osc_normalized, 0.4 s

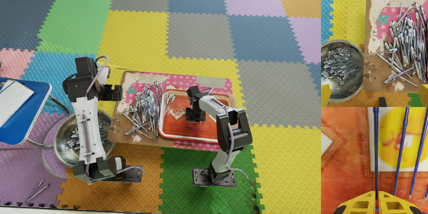R 291 -134 30, 2 1 -100, -7 -100 -1, 2. L 273 274 317, 48 -1 -88, -1 -100 1, 94. Camera -132 35 984, 46 1 -89, 4 -100 1

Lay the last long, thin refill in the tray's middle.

[-0.002, -0.001, -0.003, -0.003, -0.003, -0.010, 1.00, 0.000, 0.000, 0.000, 0.000, 0.000, 0.000, -1.00]
